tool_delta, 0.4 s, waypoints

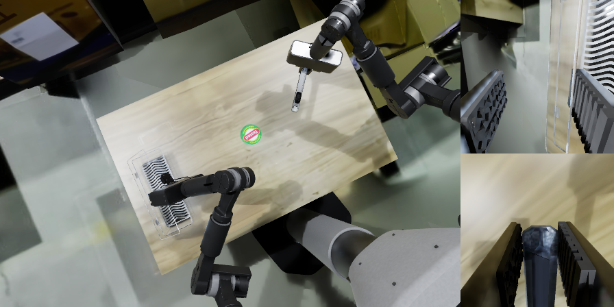R 246 1045 362, -1 100 1, 97 1 -25, 21. L -214 1000 -39, -71 70 -13, 64 71 31, 39. Camera 1169, 0 100 8, 100 0 0

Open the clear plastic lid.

R518511495500500498479 L493479513493499499498
